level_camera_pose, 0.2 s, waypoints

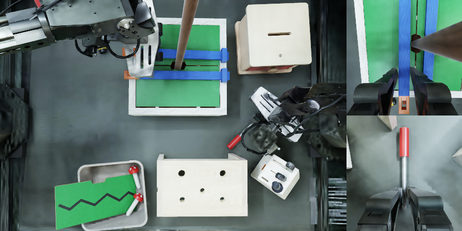R 244 687 3, -25 94 -23, -70 -2 71, 7. L -21 569 162, 16 99 1, 0 1 -100, 20. Camera 701, 3 100 3, 100 -3 0
R561672251475594477430498571007 L495642291516599501500501400020

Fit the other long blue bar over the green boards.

R561672251475594477430498571000 L494644291514599500500500400000
